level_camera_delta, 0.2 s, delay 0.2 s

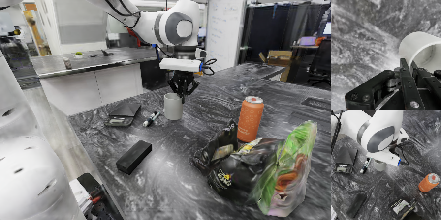R 61 277 633, -4 100 -1, -92 -4 38, 7. Camera 385, -2 45 89, 100 4 0

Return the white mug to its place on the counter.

R537513501502497495493
